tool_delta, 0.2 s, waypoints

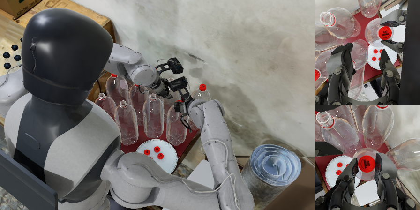R 92 1027 717, -34 67 66, 89 0 46, 29. L 40 979 735, 44 87 23, 46 0 -89, 43. Camera 1356, 0 82 57, 100 0 0

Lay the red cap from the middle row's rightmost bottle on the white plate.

R500501499507500494471 L500500500500500500501
